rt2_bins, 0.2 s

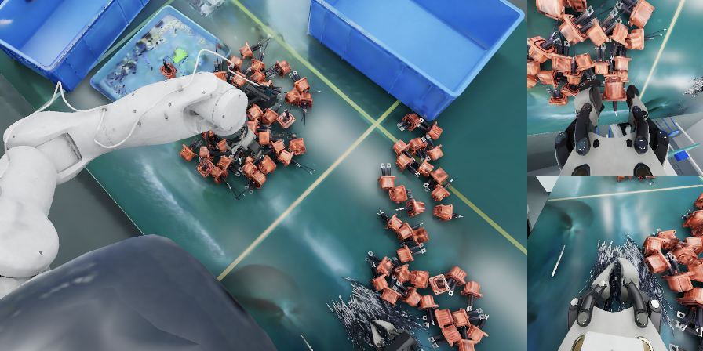R 338 -237 45, 10 91 -41, 99 -11 0, 2. L 420 239 113, 15 -18 -97, 14 -97 20, 41. Camera 198 -28 1040, 21 21 -96, 70 -71 0

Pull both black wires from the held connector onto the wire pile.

0 127 128 127 128 128 129 255 124 150 128 131 127 120 255
